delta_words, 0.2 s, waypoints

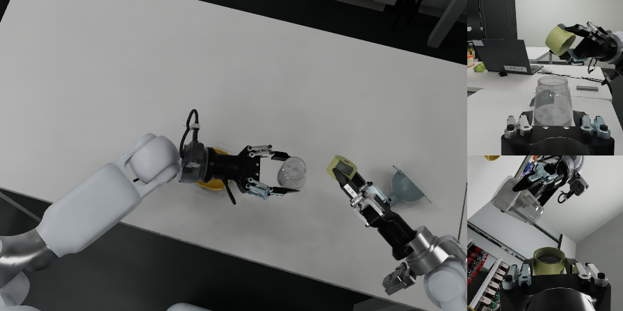R 196 1021 309, -66 -16 74, -37 -78 -50, 48. L 125 1126 329, 96 26 -5, -5 0 -100, 62. Camera 1272, 0 95 31, 100 0 0

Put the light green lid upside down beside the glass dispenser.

R right 9 down 19 near 6 tipnear 16 cw 4 tipleft 14 close 44 L left 4 down 11 near 2 ccw 9 close 40
